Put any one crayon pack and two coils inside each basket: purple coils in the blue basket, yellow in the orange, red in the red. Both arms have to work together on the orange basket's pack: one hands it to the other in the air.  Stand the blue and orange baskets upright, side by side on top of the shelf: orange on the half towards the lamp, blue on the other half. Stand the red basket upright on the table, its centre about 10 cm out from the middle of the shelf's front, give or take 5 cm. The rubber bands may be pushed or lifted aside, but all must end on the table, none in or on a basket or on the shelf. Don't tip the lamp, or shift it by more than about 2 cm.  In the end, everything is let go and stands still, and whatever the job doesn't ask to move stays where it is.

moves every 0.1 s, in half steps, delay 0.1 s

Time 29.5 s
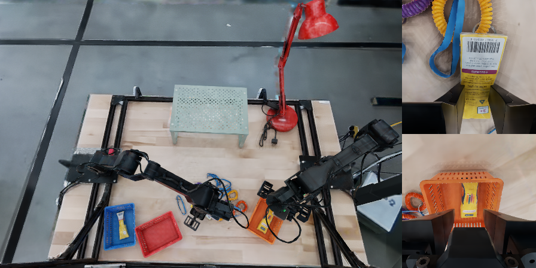C565 R567736287487597477585499448038 L498756291499600502450501413022

L498476498
L498448500
L493440493
L486442490
L490466492
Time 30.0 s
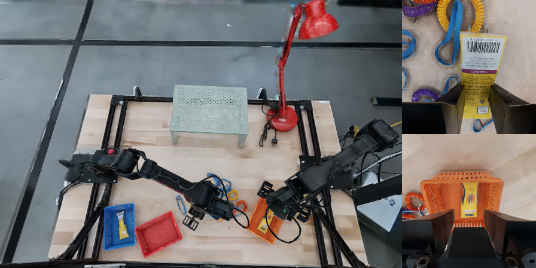C565 R567736287487597478585499448038 L496748290498600502450501414022

L498486498
hold
hold
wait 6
L484488489498488502490
L466476480498476502490
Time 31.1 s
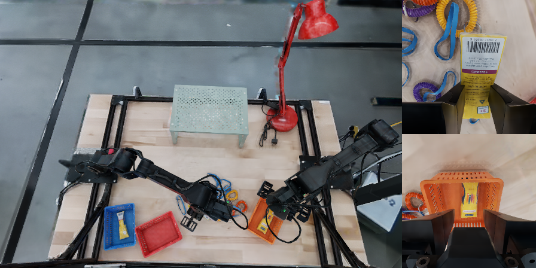C565 R567736287487597478585499448038 L495745289499600502451501413022

L441464464498456500490
L423458453498444500490
L413462446498436500490
L411468445498436502490
L407490443498434502490
